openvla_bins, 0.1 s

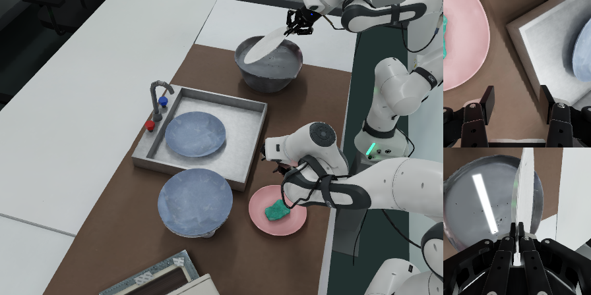R 262 -455 1523, -54 37 76, -75 -61 -24, 6. L 161 55 1277, -27 25 93, -68 -73 0, 52. Camera 1192, 0 -63 -77

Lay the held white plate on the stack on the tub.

124 135 120 127 119 125 0 127 122 127 133 124 127 93
